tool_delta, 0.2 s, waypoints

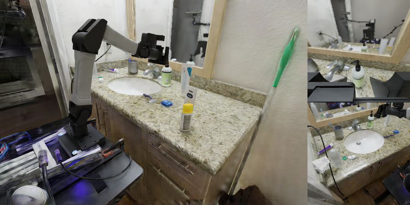R 57 207 957, 54 21 82, 84 1 -55, 74. Camera 374, 1 45 89, 100 -2 0

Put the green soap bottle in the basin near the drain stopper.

R489496504502498499500
